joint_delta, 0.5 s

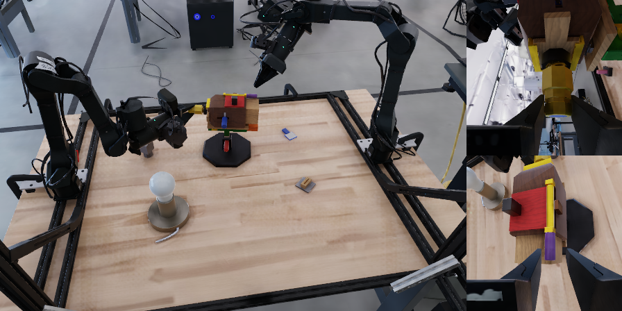R joints -36 97 90 -60 -34 -13, 154 -101 227, -24 60 -77, 91 -15 -40, 22. L joints 13 98 18 83 -21 94, 146 101 163, 55 -83 2, 7 2 -100, 22. Camera -659 95 726, 72 -11 -69, -15 -99 0

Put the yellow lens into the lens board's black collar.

R500500500500500500501 L500464506432499468515
